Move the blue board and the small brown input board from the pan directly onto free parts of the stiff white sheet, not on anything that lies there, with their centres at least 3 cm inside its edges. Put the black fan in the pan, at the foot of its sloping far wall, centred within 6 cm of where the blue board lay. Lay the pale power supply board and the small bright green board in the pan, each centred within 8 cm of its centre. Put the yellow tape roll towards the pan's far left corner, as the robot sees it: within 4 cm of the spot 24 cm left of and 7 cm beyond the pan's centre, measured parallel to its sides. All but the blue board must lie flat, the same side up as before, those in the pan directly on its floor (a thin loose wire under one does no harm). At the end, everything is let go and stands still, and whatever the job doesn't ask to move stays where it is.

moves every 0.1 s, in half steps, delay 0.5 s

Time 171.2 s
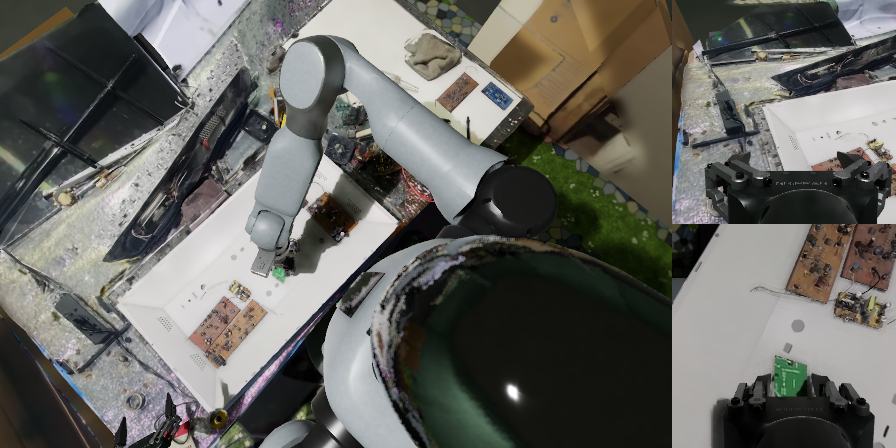C576 R458762279488596476406496533049e496622348 L394712206464561571588498547102e508679142

R513478558500516500500
R516492564500518500500
R519498566500520500500
R520500565500520500500e538476521
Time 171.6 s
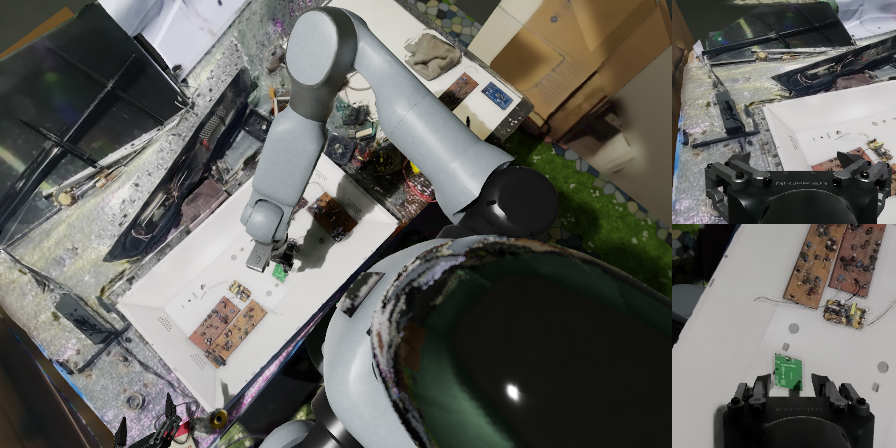C576 R458751281487596476406496535049e500613351 L394712206464561571588498547102e508679142

R517500565500518500500e534472517
R517498568500516500500
R517500568500518500500
R519500566500520500500
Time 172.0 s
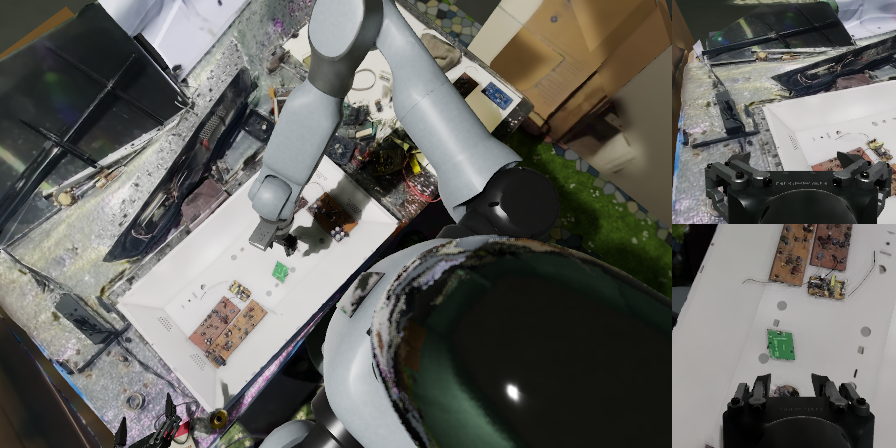C576 R461746292485596478411496545049e509608358 L394712206464561571588498547102e508679142

R519500564500520500500e533476510
R517500565500518500500e528474508
R516500566500516500500
R510500544500512500500
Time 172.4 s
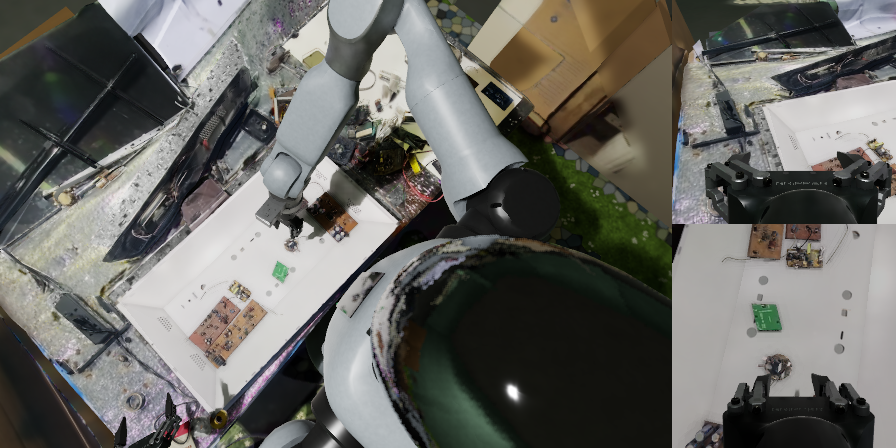C576 R465746306482596480418496557049e518604363 L394712206464561571588498547102e508679142

R509504537500510500500
R507506535500510500500
R509508540500512500500e513496504
R506504525499508501500e506494500
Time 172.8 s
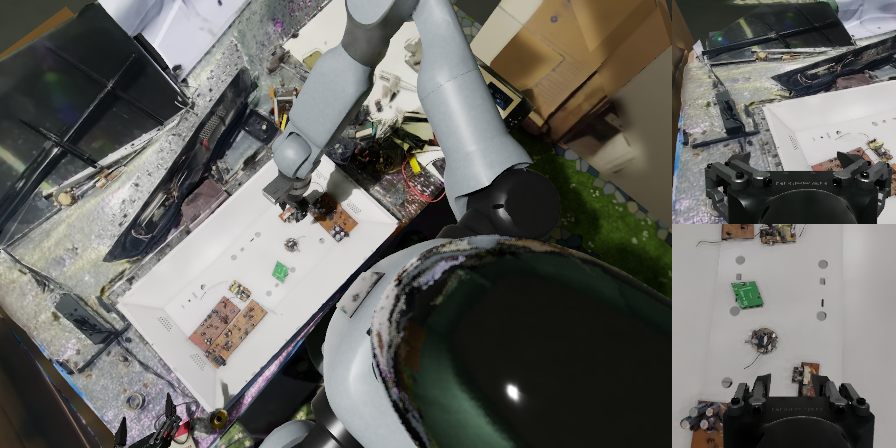C576 R468746319479596482426496567049e524601365 L394712206464561571588498547102e508679142

R502510516
R499516507500502500500
R499518504
R499516501
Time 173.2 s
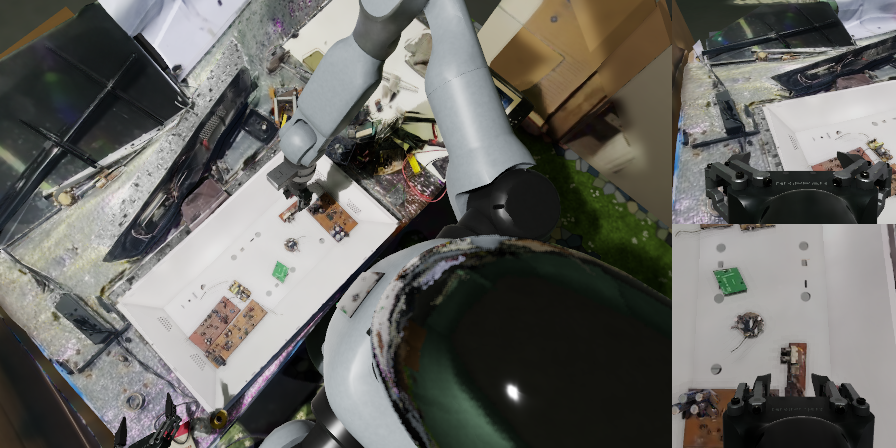C576 R470747326478596484431497572049e529601367 L394712206464561571588498547102e508679142

R497514503500502500500
R499514501
R497512500
R497512500
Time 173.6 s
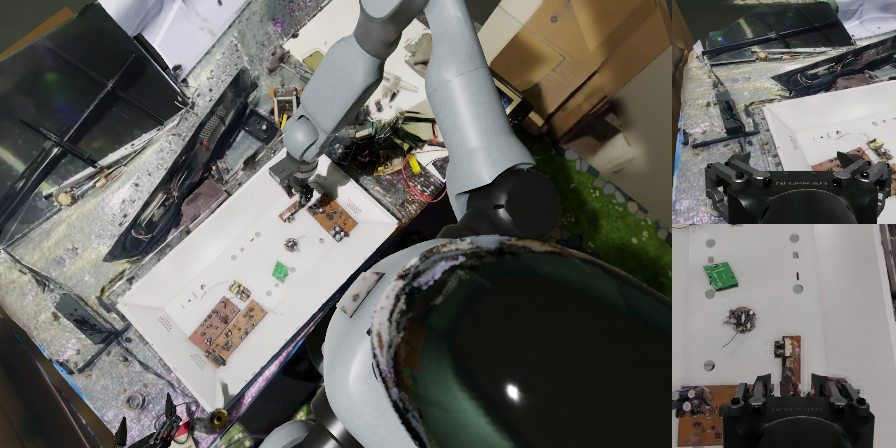C576 R470749329478596484433497574049e529601367 L394712206464561571588498547102e508679142

R497506500
hold
hold
hold
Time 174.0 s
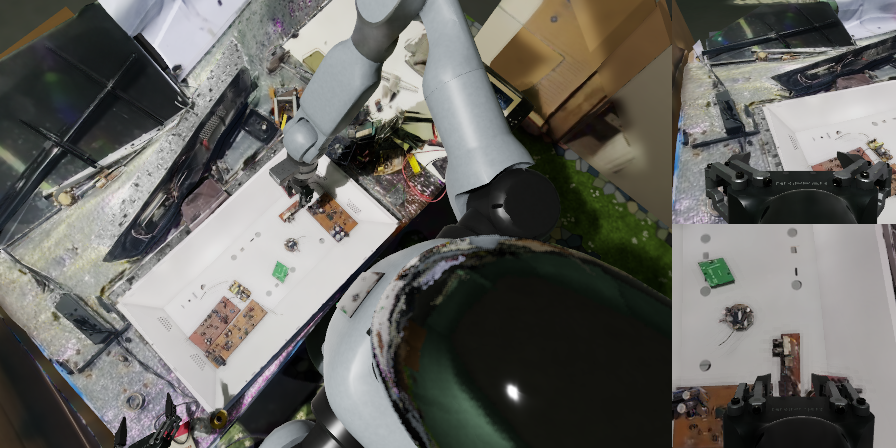C576 R470752330478596485434497575049e528603367 L394712206464561571588498547102e508679142

R493518496500500500494
R490534493500500500494
R494528492500500500492
R494524494500500500495
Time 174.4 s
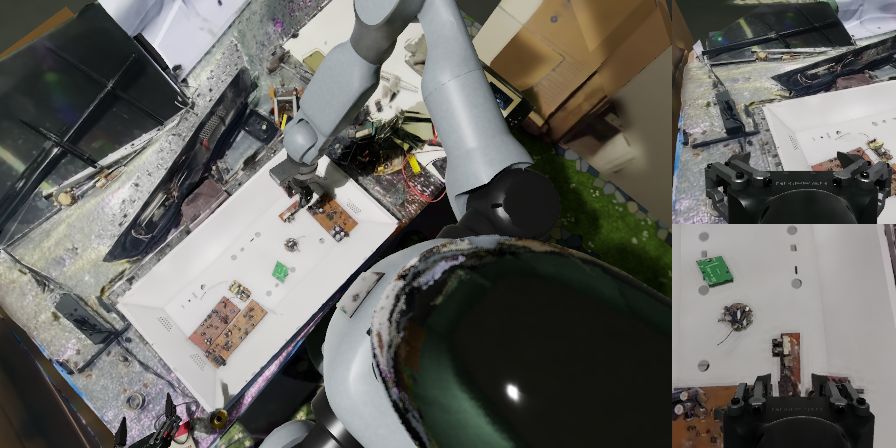C576 R470753330478596485434497575049e527605367 L394712206464561571588498547102e508679142

R491522494
R494524494
R494520494
R496514496
R497510497
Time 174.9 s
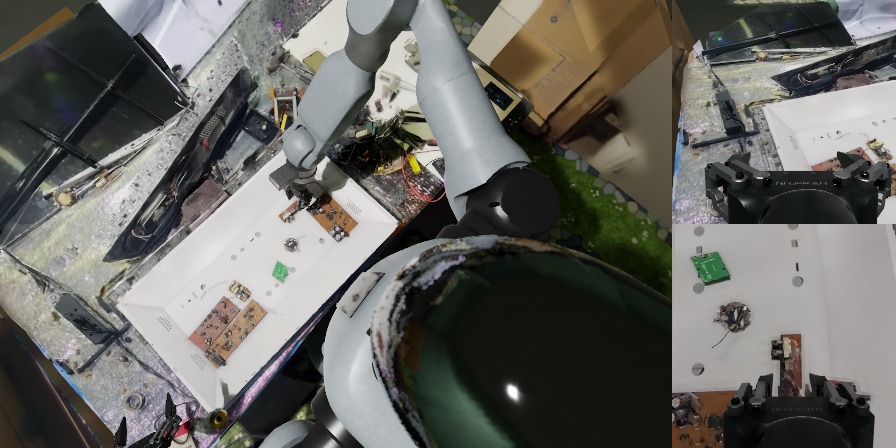C576 R469758329478596485434497575043e525608367 L394712206464561571588498547102e508679142

R496510499
R497512497
R496512496
R496510496
